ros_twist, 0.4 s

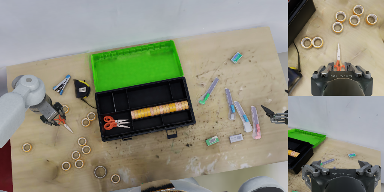R 301 -468 255, 76 30 -57, 36 -93 -2, 102. L 411 309 33, -18 -11 -98, -56 83 0, 31. Camera 95 28 1340, 26 -5 -96, -19 -98 0

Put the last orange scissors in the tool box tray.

right_twist: {linear: {x: 0.000, y: 0.000, z: 0.000}, angular: {x: 0.00, y: 0.00, z: 0.00}}
right_gripper: {position: 0.102}
left_twist: {linear: {x: -0.003, y: -0.003, z: -0.026}, angular: {x: 0.00, y: 0.00, z: 0.00}}
left_gripper: {position: 0.031}
